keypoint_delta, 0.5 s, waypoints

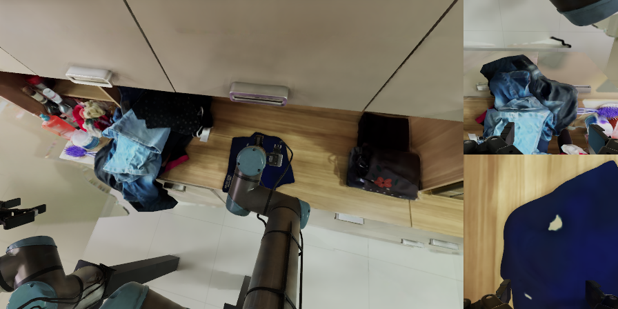R 19 779 315, 8 90 42, -19 43 -88, 88. L -657 551 93, 9 88 47, -98 -1 22, 88. Camera 857, -10 92 38, 99 11 0

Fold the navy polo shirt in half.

R524517655481565420486482398
